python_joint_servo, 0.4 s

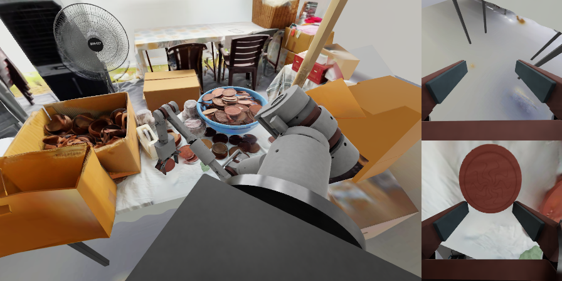R joints 124 -76 -84 -86 9 121 -3, 521 -430 5, 1 -1 -100, -10 -99 1, 75. L joints -80 -88 102 -103 13 45 -18, 646 397 -81, 75 0 -66, 2 -100 2, 78. Torso joints 515. Base. Head -60 44. Camera 81 -52 727, 35 -62 -70, -87 -50 0
right.servo_j([2.169, -1.322, -1.459, -1.497, 0.158, 2.109, -0.047])
right.gripper.move(0.075)
left.servo_j([-1.400, -1.536, 1.777, -1.790, 0.222, 0.789, -0.322])
left.gripper.move(0.078)
torso.move(0.515)
base.move(0.000, 0.000, 0.000)
head.move(-1.047, 0.768)

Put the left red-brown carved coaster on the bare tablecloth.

right.servo_j([2.174, -1.323, -1.461, -1.492, 0.156, 2.109, -0.047])
right.gripper.move(0.060)
base.move(0.000, 0.000, 0.001)
